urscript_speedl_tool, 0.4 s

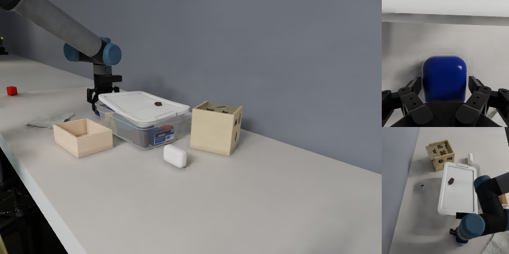R -367 312 1101, -1 100 -1, -71 -1 -70, 78. Camera 348, 2 32 95, 100 -6 0

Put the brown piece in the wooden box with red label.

speedl(in_tool([0.011, 0.001, -0.219, 0.00, 0.00, 0.00]), a=5)
rq_move(22)
